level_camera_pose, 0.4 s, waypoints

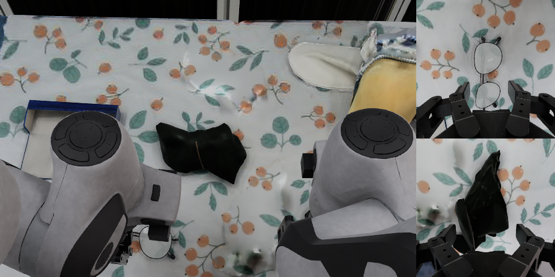R 177 777 210, 3 100 -9, 100 -3 -1, 85. L -125 786 241, -1 100 1, -11 1 -99, 55. Camera 847, 0 89 46, 100 0 0
R544694302503600491600497499085 L469697310499600501489501401055

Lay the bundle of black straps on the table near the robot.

R543702302502600491600497498085 L470703311500600499491499400055
